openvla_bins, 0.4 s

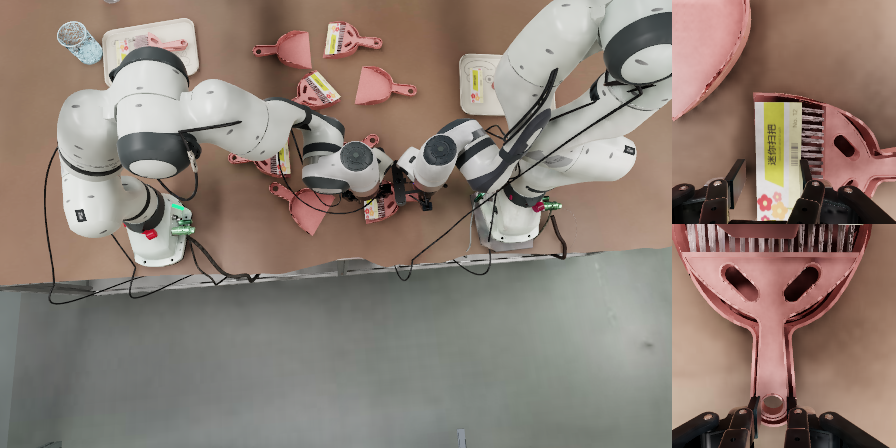R 259 -86 1187, 9 21 97, -9 -97 22, 24. L 98 -75 1181, 16 20 97, 99 -9 -14, 51. Camera 1161, -1 -22 -98

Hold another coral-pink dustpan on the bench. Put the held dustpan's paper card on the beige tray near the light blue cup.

127 128 128 128 128 129 0 128 128 128 128 128 128 146
